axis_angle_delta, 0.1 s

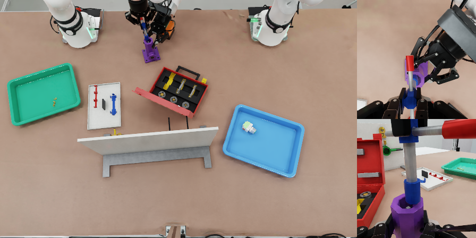R 111 -125 90, 83 -47 -29, -49 -87 0, 45. L 107 -134 218, -2 0 -100, -27 96 1, 21. Camera 850 35 1043, -33 -1 -94, 0 100 -1

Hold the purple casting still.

right position: 0.0 0.0 0.0; gripper: 0.5
left position: 0.5 0.6 -0.3; rotation: 0.00 -0.62 0.78 2.4; gripper: 0.0
